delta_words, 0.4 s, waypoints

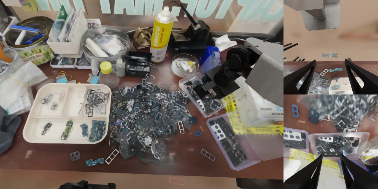R 289 516 279, 1 100 1, -49 0 87, 51. L -111 533 -57, 0 100 -1, -100 0 4, 81. Camera 586, 4 89 45, 100 -5 0

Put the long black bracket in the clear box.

R left 8 down 34 near 8 tipnear 1 ccw 1 close 11 L up 4 away 6 ccw 1 open 2
